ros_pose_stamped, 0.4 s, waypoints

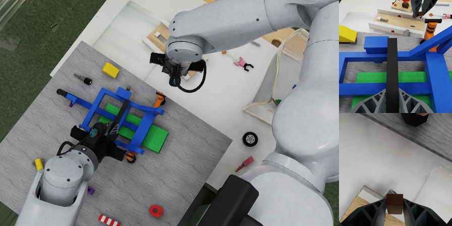R 329 -292 150, 12 8 -99, 89 43 15, 13. L 359 -66 217, 11 -70 -70, -99 -15 0, 12. Camera 124 22 1240, 13 -19 -97, -83 -56 0
right_pose: {position: {x: 0.3291, y: -0.2916, z: 0.1501}, orientation: {x: 0.529, y: 0.845, z: 0.067, w: 0.031}}
right_gripper: {position: 0.0133}
left_pose: {position: {x: 0.3586, y: -0.0665, z: 0.2167}, orientation: {x: 0.700, y: -0.602, z: 0.291, w: 0.251}}
left_gripper: {position: 0.0121}

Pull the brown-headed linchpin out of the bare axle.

right_pose: {position: {x: 0.2690, y: -0.3570, z: 0.0872}, orientation: {x: 0.439, y: 0.872, z: -0.055, w: 0.211}}
right_gripper: {position: 0.0000}
left_pose: {position: {x: 0.3587, y: -0.0663, z: 0.2166}, orientation: {x: 0.701, y: -0.601, z: 0.291, w: 0.250}}
left_gripper: {position: 0.0000}
